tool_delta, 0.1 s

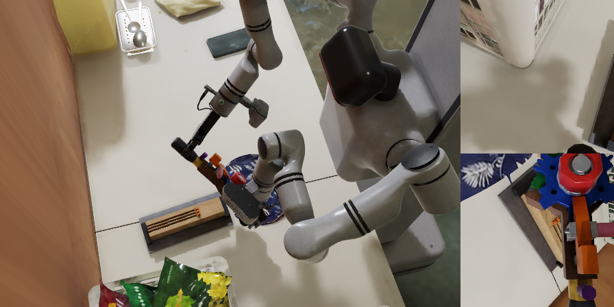R -108 1188 614, -58 67 -46, -11 -62 -78, 29. L 44 1260 455, -17 98 -13, -66 -1 75, 32. Camera 1385, 0 89 45, 100 0 0

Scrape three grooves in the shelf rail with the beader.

R510498500511512496471 L475493500501485493468
